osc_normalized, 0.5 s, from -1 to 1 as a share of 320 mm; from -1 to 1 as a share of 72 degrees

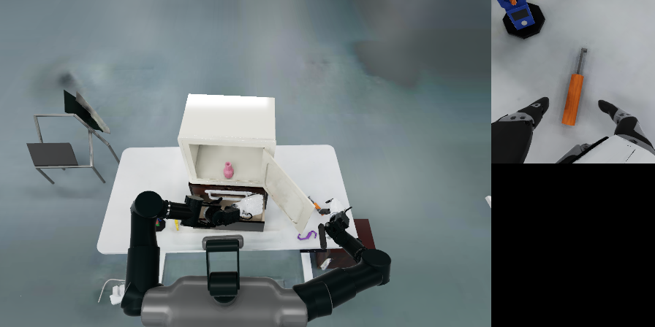R 470 -417 56, 38 35 -86, 70 -72 1, 53, tips 10 102 204, 8 180 212, -5 121 139, -23 127 137, -41 133 146. L 405 -75 182, 57 3 -82, 6 -100 0, 5, tips 4 119 197, 6 155 201, 14 120 137, 31 123 129, 49 129 136. Camera -140 -47 1267, 57 0 -82, 2 -100 1

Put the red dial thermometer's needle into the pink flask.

[0.000, 0.001, 0.001, 0.000, 0.000, 0.000, -0.20, 0.000, 0.000, 0.000, 0.000, 0.000, 0.000, 0.000, 0.000, 0.000, 0.000, 0.000, 0.000, 0.000, 0.000, 0.000, -0.003, 0.000, 0.017, 0.000, 0.000, 0.000, 1.00, 0.000, 0.000, 0.000, 0.000, 0.000, 0.000, 0.000, 0.000, 0.000, 0.000, 0.000, 0.000, 0.000, 0.000, 0.000]
